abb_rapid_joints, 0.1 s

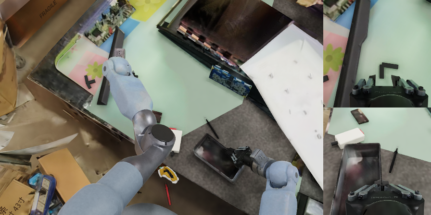R joints -37 80 6 60 -26 -6 -62, 500 16 345, 12 66 -74, 99 -13 5, 2. L joints 5 -90 -119 -54 96 41 37, 538 554 351, 29 18 -94, 50 -86 -1, 36. Camera 100 73 1669, 29 19 -94, 56 -83 0
T_ROB_R: MoveAbsJ [-36.6,79.6,5.7,60.5,-25.7,-6.1,-62.4], vmax, fine, tool0;
T_ROB_R: g_MoveTo 2.5;
T_ROB_L: MoveAbsJ [4.6,-89.8,-119.2,-54.0,95.6,41.2,36.9], vmax, fine, tool0;
T_ROB_L: g_MoveTo 36.5;

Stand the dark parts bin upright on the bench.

T_ROB_R: MoveAbsJ [-34.3,80.4,5.1,56.5,-25.0,-6.4,-63.7], vmax, fine, tool0;
T_ROB_R: g_MoveTo 0.0;
T_ROB_L: MoveAbsJ [4.3,-89.3,-120.0,-53.7,96.2,40.8,37.2], vmax, fine, tool0;
T_ROB_L: g_MoveTo 36.0;
